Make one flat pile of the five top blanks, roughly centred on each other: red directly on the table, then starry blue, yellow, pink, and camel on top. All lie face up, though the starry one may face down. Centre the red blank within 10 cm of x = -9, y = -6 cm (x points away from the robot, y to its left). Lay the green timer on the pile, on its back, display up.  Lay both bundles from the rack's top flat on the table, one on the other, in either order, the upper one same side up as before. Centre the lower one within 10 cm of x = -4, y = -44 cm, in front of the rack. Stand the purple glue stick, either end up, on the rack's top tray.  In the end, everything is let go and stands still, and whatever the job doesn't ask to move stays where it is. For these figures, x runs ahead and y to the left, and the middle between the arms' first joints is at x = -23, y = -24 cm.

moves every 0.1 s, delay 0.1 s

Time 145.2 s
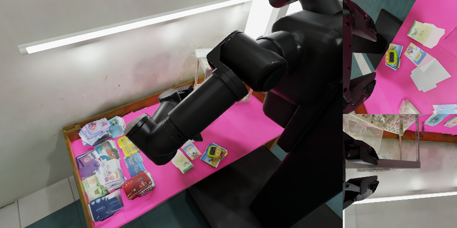C547 R595655479429500571500400500026e700612389 L541695398547587483534500594083e489613330

R500501500500500500479
R500500500500500500493
R500500500500500500493
R500500500500500500493
R500498500
R500497500
R500490500
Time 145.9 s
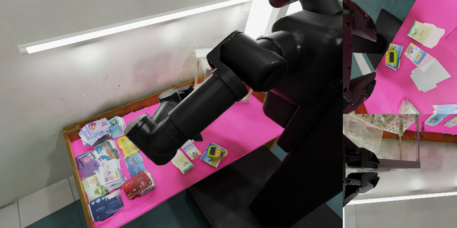C547 R595655478429500571501400500009e700612388 L541695398547587483534500594083e489613330

R501484500
R500488500
R500496500
hold
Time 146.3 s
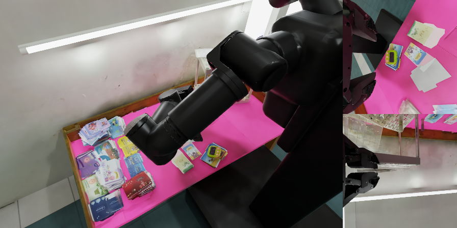C547 R595651478429500571501400500009e702610387 L541695398547587483534500594083e489613330

hold
R507500487
R513500473500500498492
R515502466
R509501478
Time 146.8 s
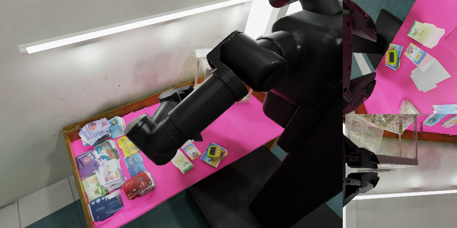C547 R598651472429501571499400500009e703606385 L541695398547587483534500594083e489613330

R509502478498500499492
R513499472
R515501465498500499492
R509502478
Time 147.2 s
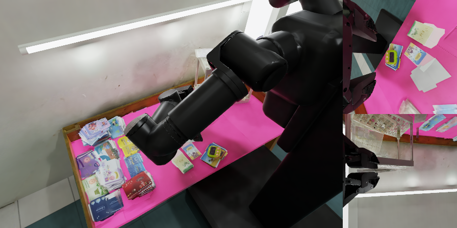C547 R603651461429502570498400501009e706598380 L541695398547587483534500594083e489613330

R510505479
R514506473499500499492
R515511470497500498492
R514519477497500497492
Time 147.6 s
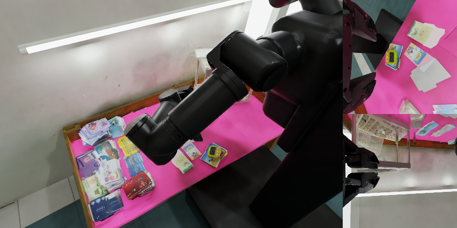C547 R607652451429504570497400502009e707591376 L541695398547587483534500594083e489613330

R514529483496500496492
R513529486496500496492
R511530489497500497492
R511533491497500498492
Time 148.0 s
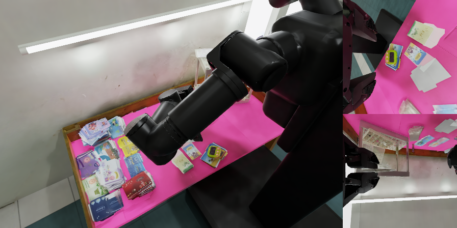C547 R613662444429511570492401507009e706590374 L541695398547587483534500594083e489613330

R511535492497500497492
R506522495
R507522494498500498492
R509529493497500498492
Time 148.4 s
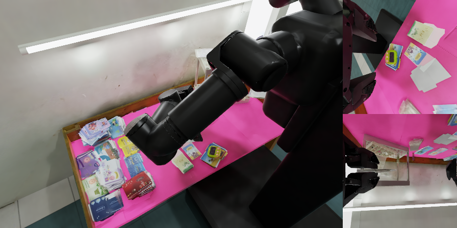C547 R617675441430516570488401511009e705594374 L541695398547587483534500594083e489613330

R511535492497500497492
R506521495
R506522495498500498492
R508530494497500498492
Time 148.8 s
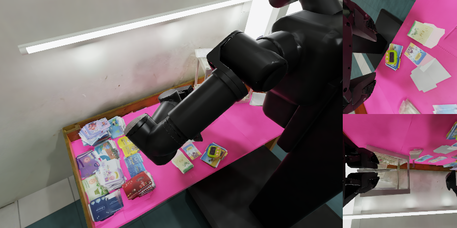C547 R620686439431521569485402514009e703598375 L541695398547587483534500594083e489613330

R510535493496500497492
R506522495498500498492
R503522497
R503531497499500499492
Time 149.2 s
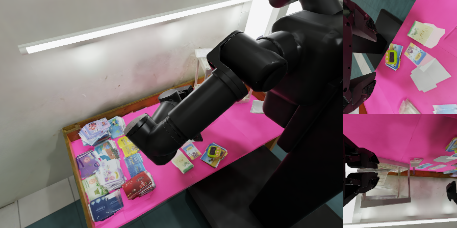C547 R623697437431524569482403517009e700604375 L541695398547587483534500594083e489613330

R504537497
R502523498
R500524500
R499531500
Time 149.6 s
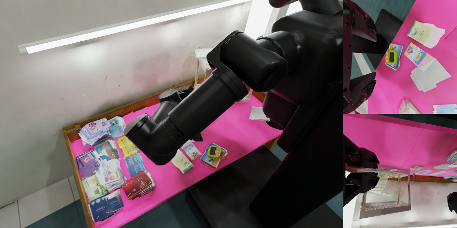C547 R625707436432526568481403518009e696611377 L541695398547587483534500594083e489613330

R499537500
R500524500
R500513501
R499510500
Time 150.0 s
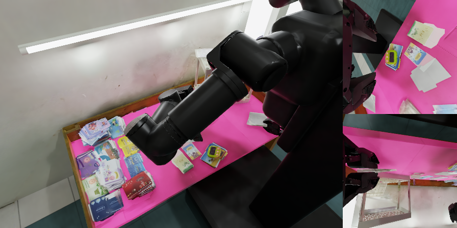C547 R625718436432526568481403518009e690619379 L541695398547587483534500594083e489613330

R498506501500500500514
R497502501500500500508
R497501502496500496518
R496501502491500492514
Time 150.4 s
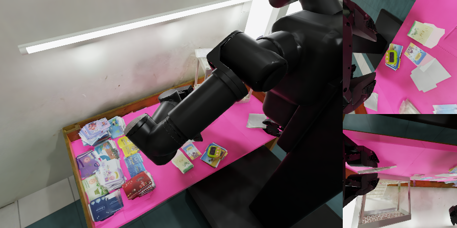C547 R624721437433530568478405521018e690619380 L541695398547587483534500594083e489613330

R498498502490500490520
R499500501489500489514
R500501499489500489516
R501501498489500490511
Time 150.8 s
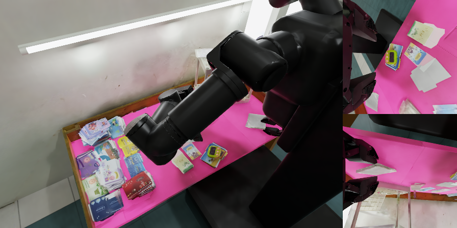C547 R624722437440552561463414536038e696612379 L541695398547587483534500594083e489613330

R505500494491500491507
R508500492492500492500
R511500488494500494500
R513499488497500497500
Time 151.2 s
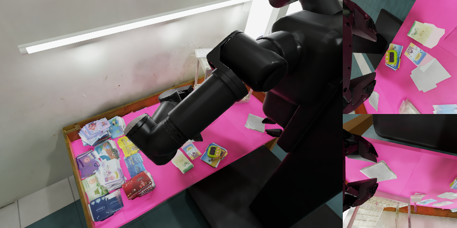C547 R626723434446564554454424545044e700607379 L541695398547587483534500594083e489613330

R515498485
R515496486
R510497491
R504484497
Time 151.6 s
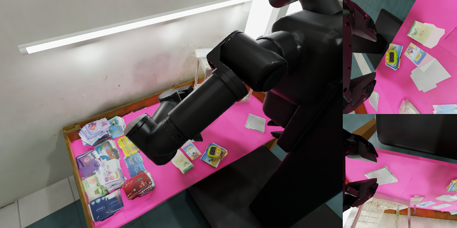C547 R631722429447567553453425547044e702603378 L541695398547587483534500594083e489613330

R500469500
R500478500
R500493499
hold
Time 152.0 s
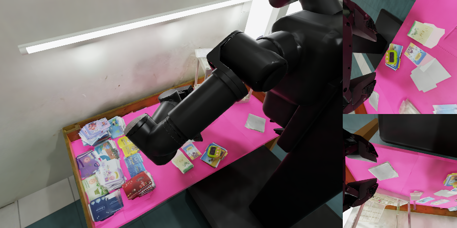C547 R632714429447566553453425547044e706597378 L540695398547587483534500594083e489613330

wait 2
R499492512501496493500 L497503510505503504500
R497484524503492486500 L494505519510507507500
R494477532506491485500 L496504525512508507500
R493477529505491485500 L496504525512508508500
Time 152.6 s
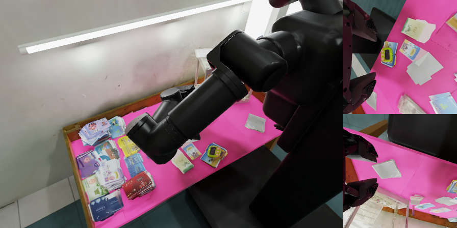C547 R632710435453572551439432541044e707595381 L538697402540591488540494592083e489614331

R493477529504491485506 L497504524512508508495e497500510
R493477530505491486506 L497504524512508508495e496500510
R491475529505491487506 L494505522511508508494
R489473527505491486500 L496504522511508507500
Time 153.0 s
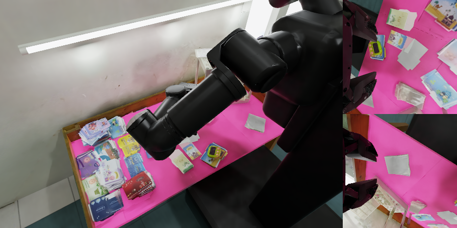C547 R631701447466580549418450526050e711594390 L535700413526597502553484583078e489615335

R491480518504494492500 L499503514507505504500
R489479515503496495500 L498503513506504504500
R490475516502495491500 L497504517509506506500
R487474518503495493500 L498503516508505505500
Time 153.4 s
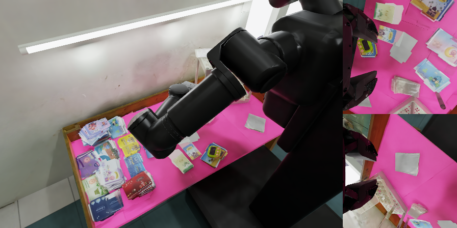C547 R628693453473582550410460519051e712594396 L534701419520597511560479578076e489615336

R486473515503495494500 L499503514507505504500
R486470513502495494500 L498503516508505505500
R484466516503495494500 L497503515507505505500
R484466515503495494500 L498503515507505505495
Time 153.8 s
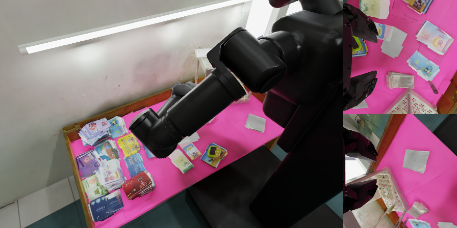C547 R623681459480584551405471511051e713596405 L532702426513597522568476569076e490617337

R483466514503495495500 L498503515508505505495
R483465514503495495500 L499504514507505505500
R487475510502497497500 L499503509504504503500
R486475510503497497500 L500502511505504503500
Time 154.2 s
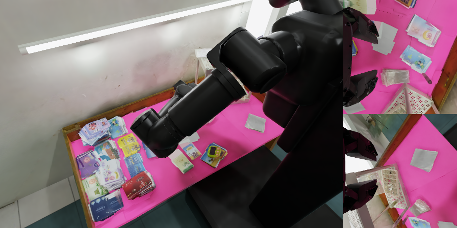C547 R618669464484584552402479505051e711600414 L531703431508595530574474562071e490618338

R486471510502496494500 L497503514507504504500
R483465513503495494500 L498503514507505505500
R486474512503496497500 L498502509504503503500
R485477512503496497500 L500502511505504503500
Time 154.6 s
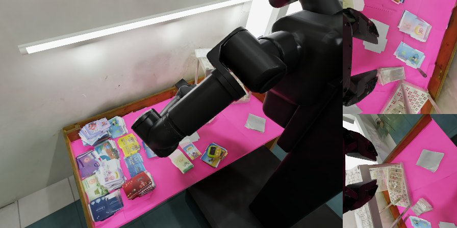C547 R614658467489584553401487499051e705607424 L529704436504592538579474556071e491618339

R484474513503496494500 L498504515507505505500
R479469516504495494500 L498504515508505505500
R475473519503496495500 L498504516508505505495
R472477522503496496500 L497504516508506506495
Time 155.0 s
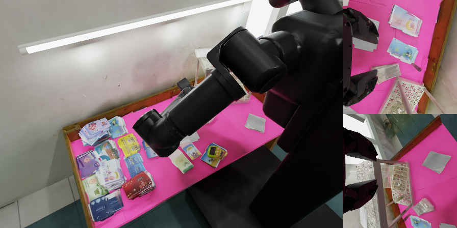C547 R606648471492584554400495493051e695610439 L528706442500588548584474547071e492619340

R480481522503497494500e470433588 L498504515507505505500
R478485526503499495500e460439574 L497504515507505505500e507507500
R475487532503501495500e457451559 L498504516508505506500e507507500
R473488535503502496500e460465543 L498504514508504505500
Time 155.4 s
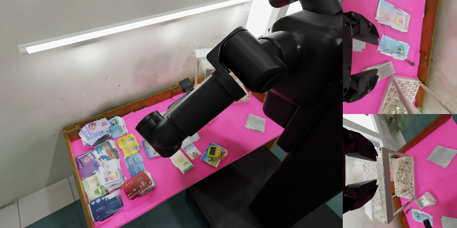C547 R598644476492584553401497489051e686597462 L526707448497582557589476538066e493621340

R470491535503502498500e464481529 L499504513507505504500
R470496530 L498505513507505505500
R471501525 L498504515507505505500
R481500518 L500503510504503503500
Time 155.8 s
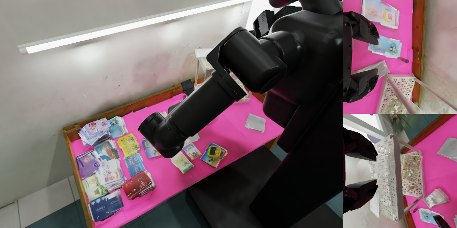C547 R586642487495583555400500491051e673590474 L525708454496575566593479529066e495623341

R481500518 L498502510505503503494
R474501520 L498502513507505504494
R470500524e473491511 L497505514507505505500
R480500518e481488509 L499503510504503504500
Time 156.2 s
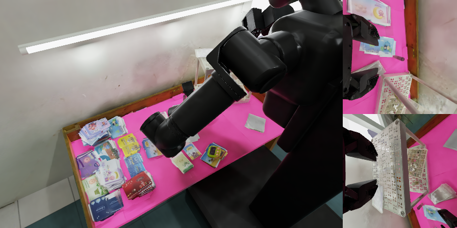C547 R577643494495584555400500491051e664591477 L524709459496568573596483522062e496624342

R481500518 L499503510504503504500
R475502520 L499502514507504504500
R471501524 L498504514507505505500
R481500518 L499504509504504503500
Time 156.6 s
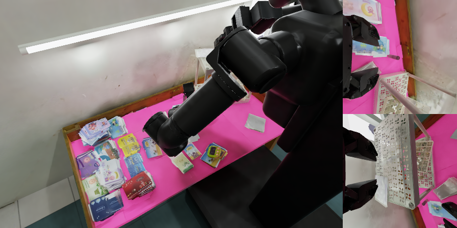C547 R567644501495583555400500491051e655588480 L522710464496562579598487515061e498626344

R481501518e482489505 L498503510505503503500
R475504521e477488505 L498502514507504505500e511508505
R475503525 L499504514507505505500
R485503517 L499503509505503503500
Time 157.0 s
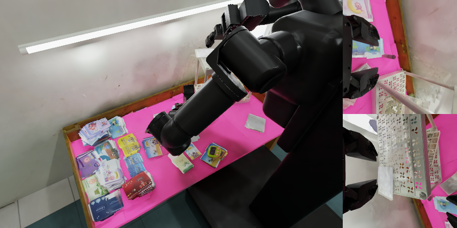C547 R557645509495583555400500491051e647585482 L522710469497554584599493508061e500628346

R491507514 L498503507503502503495
R491511513 L500503508503503502495
R493512512 L500502508504502502500
R495511510e493496501 L499501506503502502500
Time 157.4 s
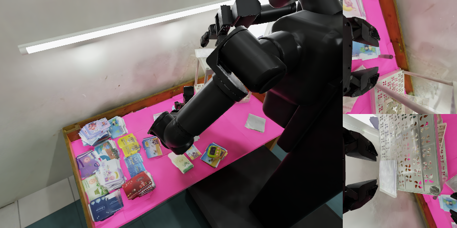C547 R553648514495583555400500491051e642585482 L520711472498549587600496504057e503630348

R497509508e494495501 L501502505502502502500
R497504508 L500501505
R497504506 L502501504502501501500
R497504505 L501500504
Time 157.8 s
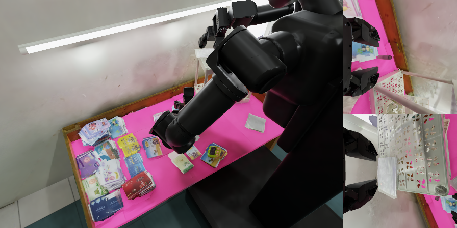C547 R551652517495583555400500491051e639585482 L520712474499546589600499502056e504631350

R497505505 L500501503501501501500
R497505505 L501500504502502501500
R498504504 L501501504
R500503502 L501501502
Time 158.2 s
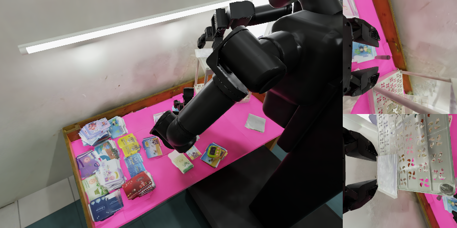C547 R550653519495583556400500491051e638585482 L520712474500544590600500500056e505631351

R500502500 L502499502
L502499501
L502499501
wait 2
R500503500
R500506500
R501505500
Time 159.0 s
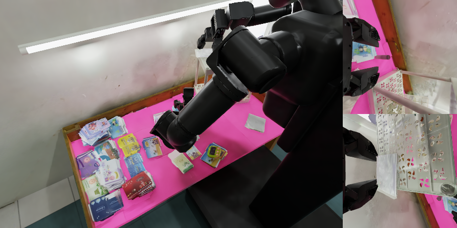C547 R550654519495583555400500491051e638585482 L520712475500544590600500500056e505631351

R501503500
R500503501
R500503501
R500503500
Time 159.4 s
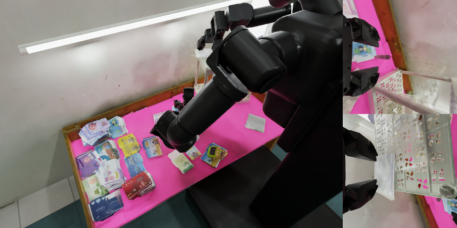C547 R550656519495583555400500491051e638586481 L520712475500544590600500500056e505631351

R500502500
R500502500
R500503500
R500504500
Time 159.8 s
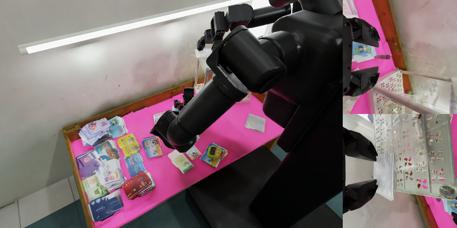C547 R550656519495583556400500491051e638586481 L520712475500544590600500500056e505631351

R500500500
R500500500
hold
R500499500
R501498499
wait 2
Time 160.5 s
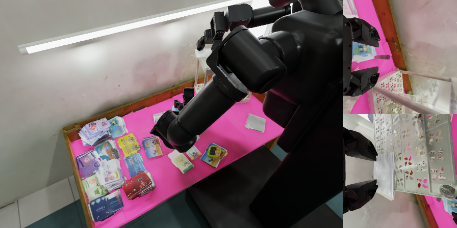C547 R550656519495583555400500491052e637586481 L520712475500544590600500500056e505631351

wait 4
R500497501
R500494501
R499495509
R498497516
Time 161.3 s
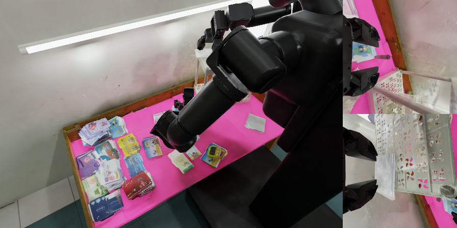C547 R550655520495583555400500491052e638586482 L520712475500544590600500500056e505631351

R499497518
R499498511
R498500509
R498501508
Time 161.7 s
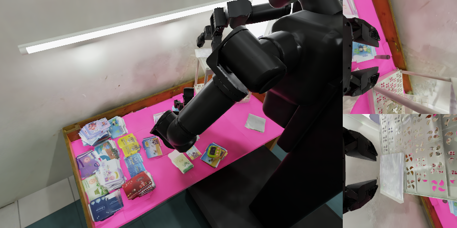C547 R550654525495583555400500491052e637584482 L520712475500544590600500500056e505631351

R499501508
R499501507
R499504504
R499506501
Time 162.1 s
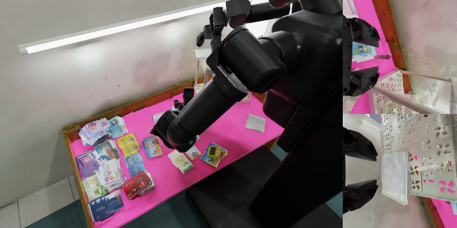C547 R550655528495583555400500491052e636584482 L520712475500544590600500500056e505631351

R499507500
R500506499
R500504500
R500503500
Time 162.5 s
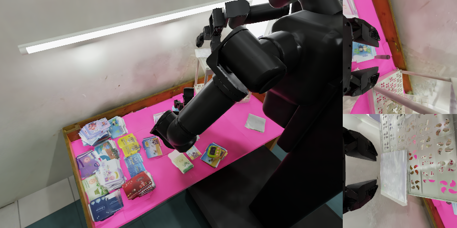C547 R549656528495583556400500491052e636585482 L520712475500544590600500500056e505631351

R500503500
R500502499
R500502499
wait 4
R500501498
R500502495501500501500
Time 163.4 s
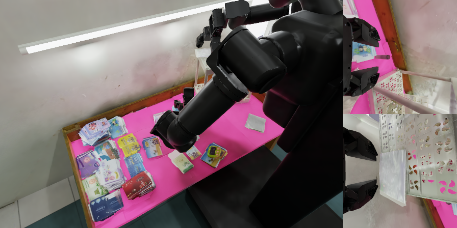C547 R549657528495583556400500491052e636585482 L520712475500544590600500500056e505631351

R500502494
R502502496
R502501499
R502502500
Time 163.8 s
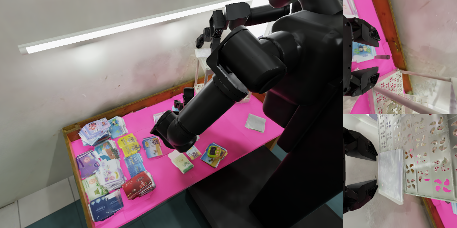C547 R549657527494582556400499491052e636586481 L520712475500544590600500500056e505631351

R502501500
R502501500
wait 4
R500500500
R500499500499499499500
R498499502
R496499505
R495498506
